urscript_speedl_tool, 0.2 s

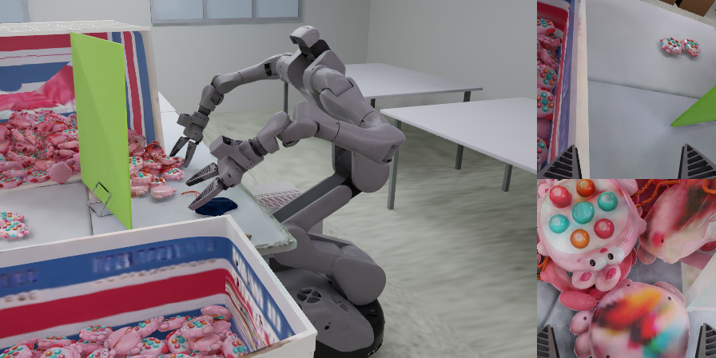R -407 736 2259, -46 84 -27, -61 -9 79, 119. L -221 561 1411, -79 61 11, -18 -40 90, 87. Base. Camera 760, 0 34 94, 100 0 0

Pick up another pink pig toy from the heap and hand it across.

speedl(in_tool([-0.003, 0.004, 0.026, -0.01, 0.00, -0.01]), a=5) # right
rq_move(6) # right
speedl(in_tool([-0.069, 0.202, 0.028, -0.33, -0.28, 0.00]), a=5) # left
rq_move(69) # left
set_base([0.000, 0.000, 0.00])
